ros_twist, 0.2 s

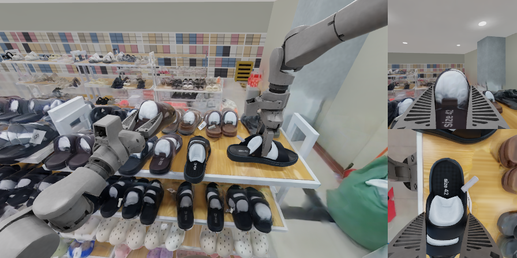R 413 -257 100, 1 -2 -100, 100 -8 1, 92. L 394 186 253, 96 -26 8, -26 -96 0, 78. Base. Camera -100 26 515, 84 0 -55, 0 -100 0

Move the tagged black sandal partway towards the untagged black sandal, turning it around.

right_twist: {linear: {x: -0.010, y: 0.047, z: 0.002}, angular: {x: 0.01, y: 0.02, z: 0.56}}
right_gripper: {position: 0.052}
left_twist: {linear: {x: 0.000, y: 0.000, z: 0.000}, angular: {x: 0.00, y: 0.00, z: 0.00}}
left_gripper: {position: 0.039}
cmd_vel: {linear: {x: 0.000, y: 0.000}, angular: {z: 0.00}}
